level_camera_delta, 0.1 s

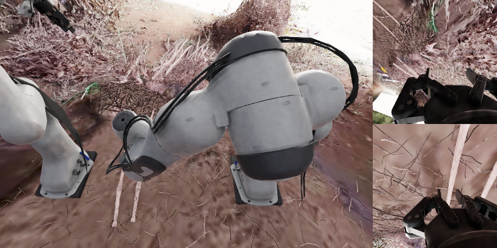R -183 745 480, 0 95 31, -100 0 -1, 41. L -567 426 965, 40 91 12, -73 23 65, 88. Camera 773, 0 76 65, 100 0 0

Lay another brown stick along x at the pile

R493505501500499500460 L500500500500500500500
